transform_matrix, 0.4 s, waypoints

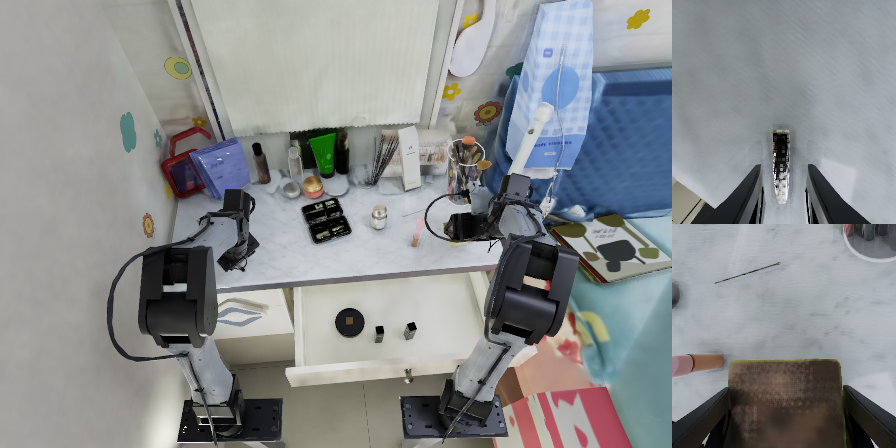R 415 -302 79, 47 30 -83, 19 -95 -24, 65. L 372 264 38, 24 24 -94, 70 -72 0, 27. Camera -131 -4 924, 56 1 -83, -1 -100 -2
right matrix: 0.864 0.192 0.465 0.415 0.048 -0.952 0.302 -0.302 0.501 -0.238 -0.832 0.079; gripper: 0.065
left matrix: 0.674 0.697 0.245 0.372 0.654 -0.717 0.242 0.264 0.344 -0.003 -0.939 0.038; gripper: 0.027

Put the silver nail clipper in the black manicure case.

right matrix: 0.848 0.229 0.478 0.381 0.091 -0.951 0.295 -0.301 0.522 -0.207 -0.828 0.101; gripper: 0.050
left matrix: 0.704 0.668 0.239 0.368 0.632 -0.744 0.219 0.260 0.324 -0.003 -0.946 0.010
